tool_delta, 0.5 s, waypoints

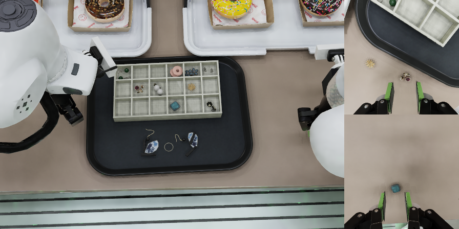R 296 822 289, 0 100 0, 100 0 0, 36. L -219 823 332, 0 100 -1, 59 -1 -81, 38. Camera 866, -1 93 37, 100 1 0

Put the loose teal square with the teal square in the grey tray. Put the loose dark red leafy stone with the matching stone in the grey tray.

R502501530500500500501 L499502530500500500501
